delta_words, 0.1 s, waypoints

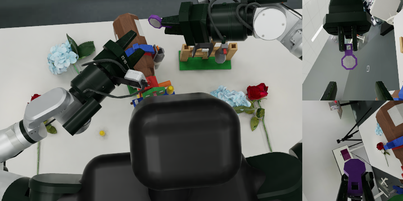R 42 709 350, -93 35 12, 30 90 -32, 19. L -43 739 313, 68 5 73, 27 91 -31, 58. Camera 1192, 0 98 22, 100 0 0

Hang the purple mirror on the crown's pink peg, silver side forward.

R right 12 up 21 near 18 ccw 6 tipright 9 close 19 L left 23 down 54 near 26 tipaway 0 close 1
